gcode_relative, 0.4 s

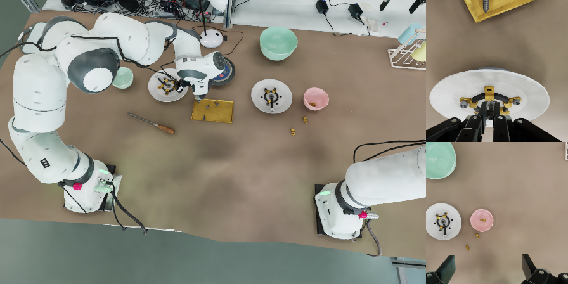R 521 -539 510, -2 0 -100, -3 -100 0, 88. L 474 218 75, 21 59 -78, -94 34 1, 12. Camera -230 -12 1044, 40 3 -92, 9 -100 1

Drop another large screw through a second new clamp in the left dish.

T2 G91 G1 X0.2 Y-0.2 Z0.2 A0.0 B0.0 C0.0 S0.3
